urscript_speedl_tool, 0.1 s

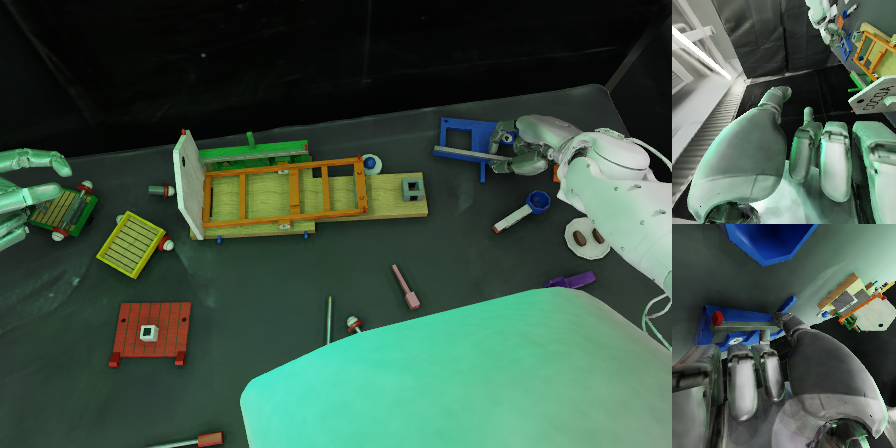R 282 782 491, -49 87 11, -20 1 -98, 14, tips -43 -83 195, -42 -104 195, -25 -78 97, -5 -81 92, 14 -86 82. L -304 486 270, 98 13 16, -21 56 80, 38, tips -49 71 197, -48 118 197, -27 76 99, -5 78 94, 13 84 84. Camera 799, 0 91 42, 100 0 0

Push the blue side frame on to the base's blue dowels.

speedl(in_tool([-0.009, 0.000, 0.007, 0.02, 0.02, -0.01]), a=5) # right
rq_move(235) # right
set_thumb([0.000, 0.000, 0.000]) # right
set_index([0.000, 0.000, 0.000]) # right
set_middle([0.000, 0.000, 0.000]) # right
set_ring([0.000, 0.000, 0.000]) # right
set_little([0.000, 0.000, 0.000]) # right
speedl(in_tool([0.000, 0.000, 0.000, 0.00, 0.00, 0.00]), a=5) # left
rq_move(148) # left
set_thumb([0.000, 0.000, 0.000]) # left
set_index([0.000, 0.000, 0.000]) # left
set_middle([0.000, 0.000, 0.000]) # left
set_ring([0.000, 0.000, 0.000]) # left
set_little([0.000, 0.000, 0.000]) # left
